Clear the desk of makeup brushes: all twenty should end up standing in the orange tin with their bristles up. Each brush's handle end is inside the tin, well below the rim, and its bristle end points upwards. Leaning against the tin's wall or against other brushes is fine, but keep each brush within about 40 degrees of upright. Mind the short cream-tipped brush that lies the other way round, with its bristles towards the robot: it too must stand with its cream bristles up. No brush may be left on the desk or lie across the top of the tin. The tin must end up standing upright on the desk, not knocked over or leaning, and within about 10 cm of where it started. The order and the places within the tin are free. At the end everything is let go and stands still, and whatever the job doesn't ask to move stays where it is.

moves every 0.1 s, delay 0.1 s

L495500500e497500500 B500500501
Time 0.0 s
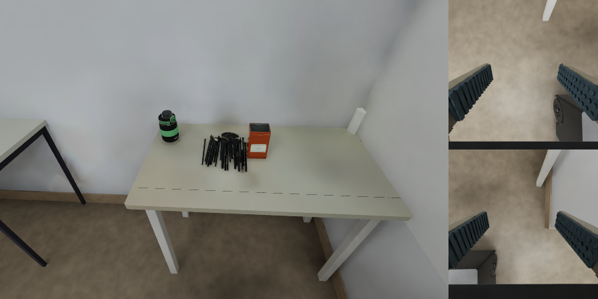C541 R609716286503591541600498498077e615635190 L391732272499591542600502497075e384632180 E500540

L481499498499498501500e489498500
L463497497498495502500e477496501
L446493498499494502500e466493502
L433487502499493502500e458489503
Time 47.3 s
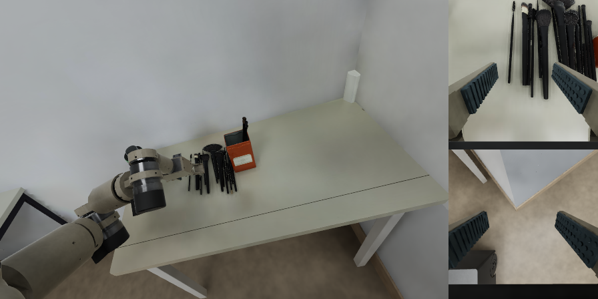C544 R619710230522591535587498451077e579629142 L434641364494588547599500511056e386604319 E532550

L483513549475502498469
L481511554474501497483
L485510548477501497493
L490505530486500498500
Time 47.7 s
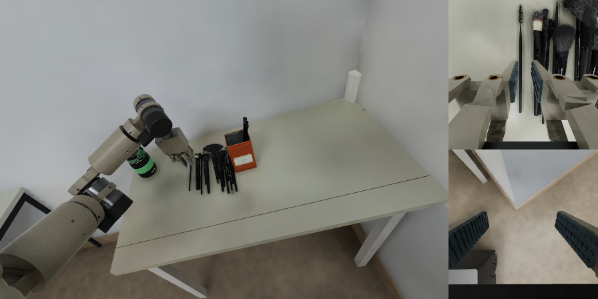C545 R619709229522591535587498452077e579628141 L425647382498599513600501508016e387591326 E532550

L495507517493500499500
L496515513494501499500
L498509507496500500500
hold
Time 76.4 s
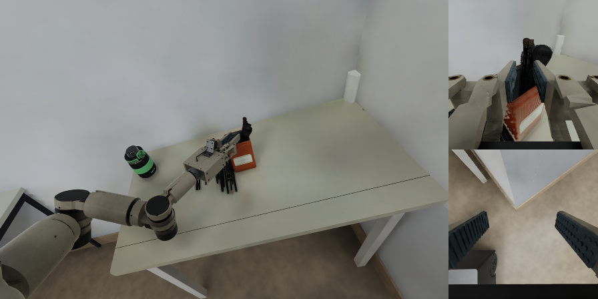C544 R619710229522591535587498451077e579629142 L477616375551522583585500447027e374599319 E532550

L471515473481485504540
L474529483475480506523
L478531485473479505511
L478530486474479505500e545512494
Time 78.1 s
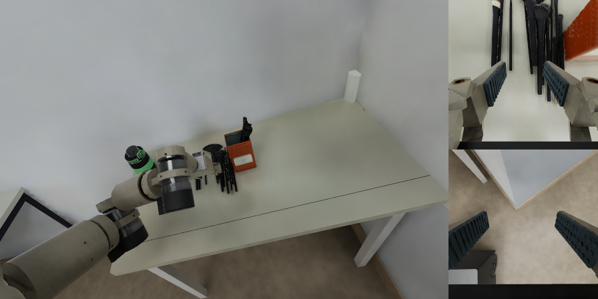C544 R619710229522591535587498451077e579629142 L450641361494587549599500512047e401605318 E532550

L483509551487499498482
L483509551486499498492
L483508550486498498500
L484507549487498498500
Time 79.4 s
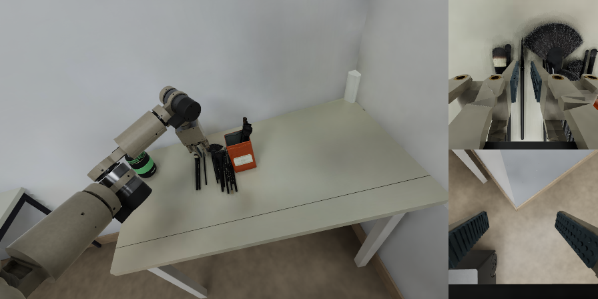C544 R619710229522591535587498451077e579629142 L439652396498598517599500514015e405586331 E532550

L500505500
L500505500
L500504499
L500502499500500499485
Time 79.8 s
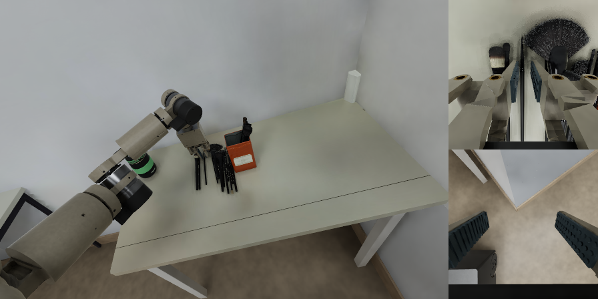C544 R619710229522591535587498451077e579629142 L439655396497598517599500514015e405586331 E532550

L500501500500500499484
L499500500500500500493
L500500499500500500495
L502499488500500500495
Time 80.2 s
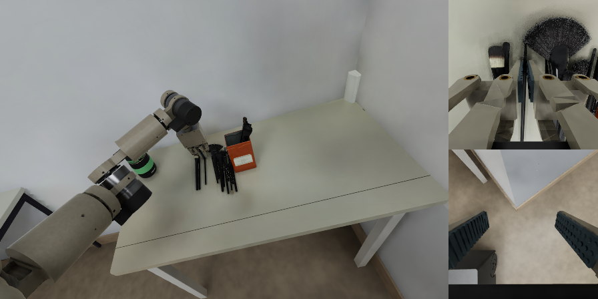C544 R619710229522591535587498451077e579629142 L439655396498598517599499513005e404587331 E532550

L503497478500500500495
L504479473
L504461471
L507449487507503500495
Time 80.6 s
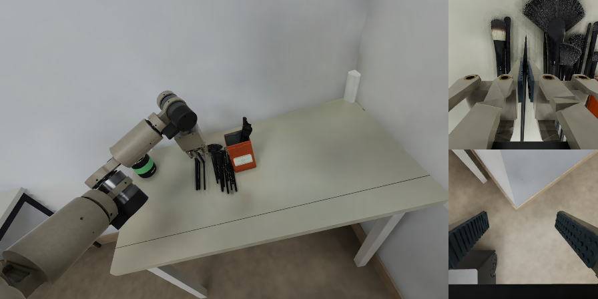C544 R619710229522591535587498451077e579629142 L441648386498599517599500513005e400590330 E532550

L511442502513505500495
L512440506515505501495
L513441507517506501495e500478509
L515443506519507499495e497481508
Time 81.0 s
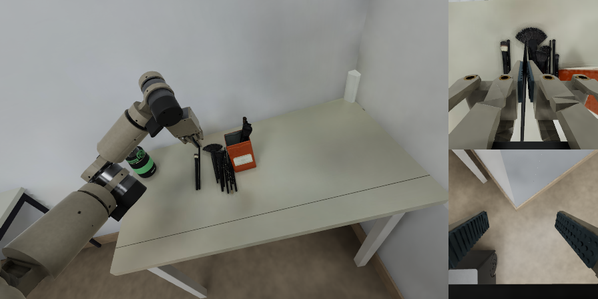C544 R619710229522591535587498451077e579629142 L445624385499594535600499506005e400585332 E532550

L516444505520508499495
L520450502523509497495
L523454500525511495495
L525463495527513495495
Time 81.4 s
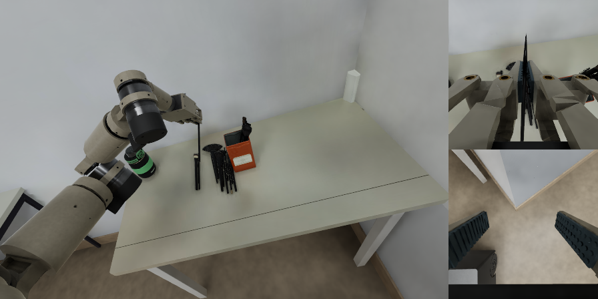C544 R619710229522591535587498451077e579629142 L453600387508576564600496492005e398581333 E532550

L528468493530514493495
L529477489530516492495
L529484487531516492495
L529489486531516492495
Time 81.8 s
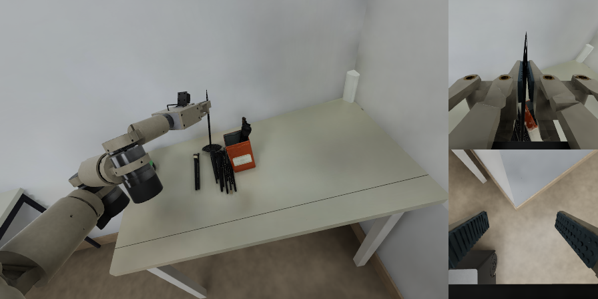C544 R619710229522591535587498451077e579629142 L467586384533537587594493467005e388589329 E532550

L529491486531516492495
L520496489522512494495
L512501493514507497495
L505499497507503499495
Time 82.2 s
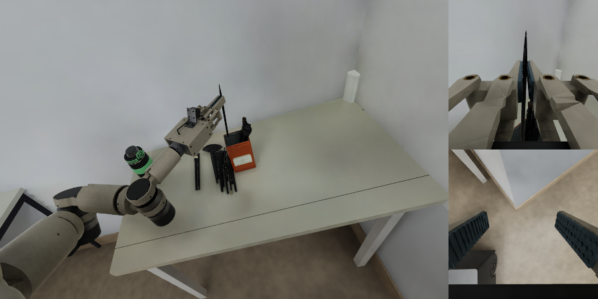C544 R619710229522591535587498451077e579629142 L478582379553497585585500447005e374598321 E532550

hold
hold
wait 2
L500510500
L500520500
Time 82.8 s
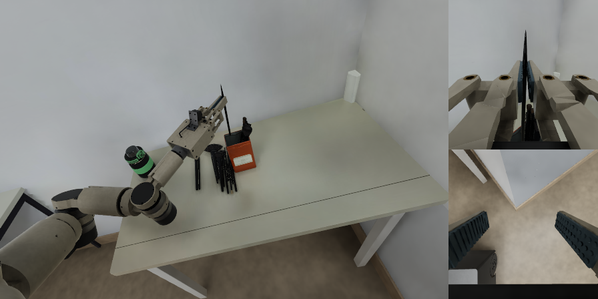C544 R619710229522591535587498451077e579629142 L478582378554494584584502446005e372599320 E532550

L500531500
L500539500
L500542500
L500541500
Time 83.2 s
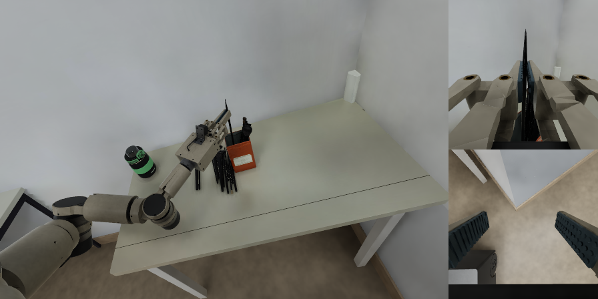C544 R619710229522591535587498451077e579629142 L478596379554494584584502446005e371602316 E532550

L501535500
L502529501498500501495
L503523503497500502495
L503519504497500503495
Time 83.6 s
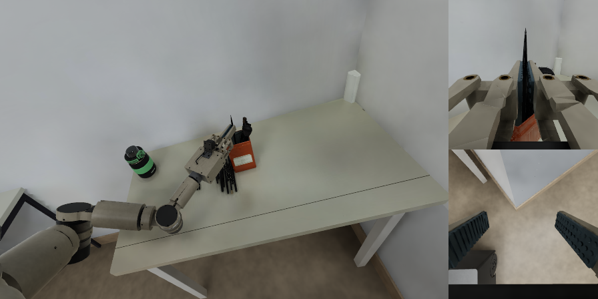C544 R619710229522591535587498451077e579629142 L479610379554496584584502446005e372605314 E532550

L503517504497500503495
L503515503497500502495
L502508501499500501520
L501501500500500500520
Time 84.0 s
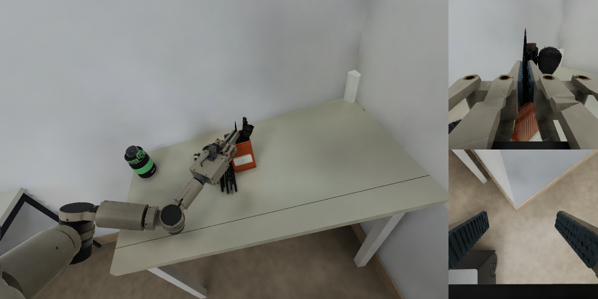C544 R619710229522591535587498451077e579629142 L480617380554502584584503446006e373605314 E532550

L500500500500500500516
hold
hold
hold
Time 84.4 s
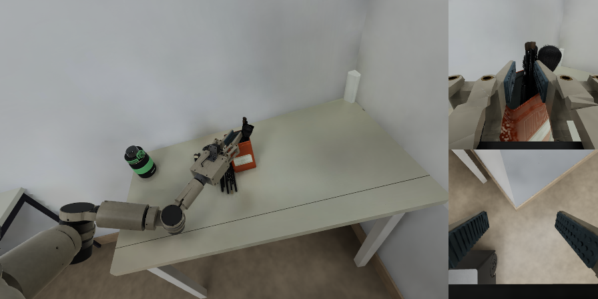C544 R619710229522591535587498451077e579629142 L481617380554502584584503446023e373606314 E532550

L493497489
L485493478
L471502473491494502540
L461511471482488504540
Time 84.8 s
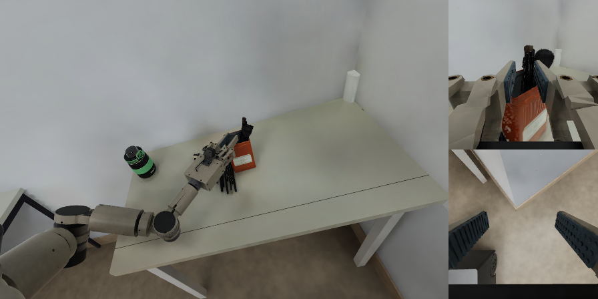C544 R619710229522591535587498451077e579629142 L475616374552504585585502448029e371606312 E532550

L461520480474484505540
L463527490469481505521
L465528492469480505509
L465526493469480505500
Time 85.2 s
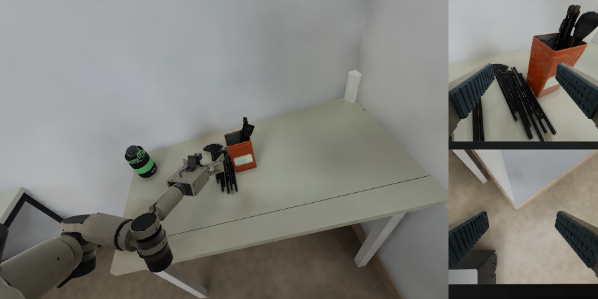C544 R619710229522591535587498451077e579629142 L457626368526543586596494474073e376611309 E532550

L465525493469481505500
L466525494469481505500
L475518496477485504500
L484512497485490503500
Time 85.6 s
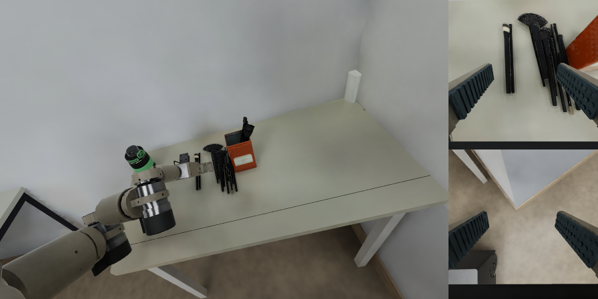C544 R619710229522591535587498451077e579629142 L442638365499579561600497505074e389611313 E532550

L492506499493495501500
hold
hold
hold
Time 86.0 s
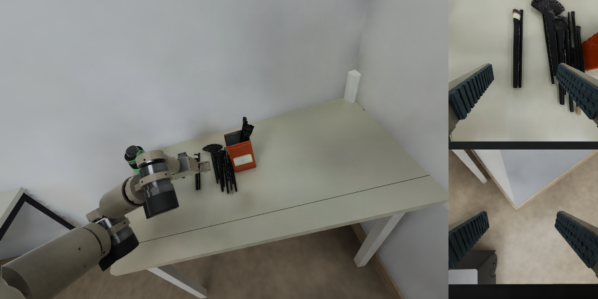C544 R619710229522591535587498451077e579629142 L439640364494585553599500512074e392609315 E532550

hold
L498503508494500500460
L495506517489500499460
L492509533482500497469
L489513544475500497488
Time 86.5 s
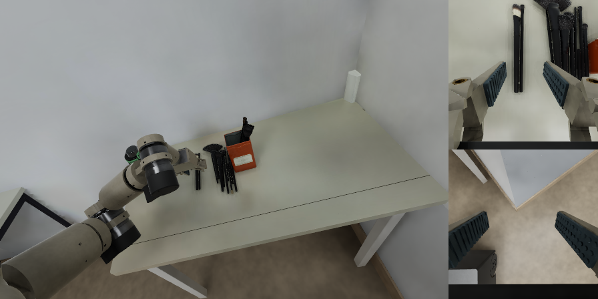C544 R619710229522591535587498451077e579629142 L438642367495589545599500512047e392607317 E532550

L488511547474500497500
L490510542477500497500
L493505527485499498500
L496507514492499499500
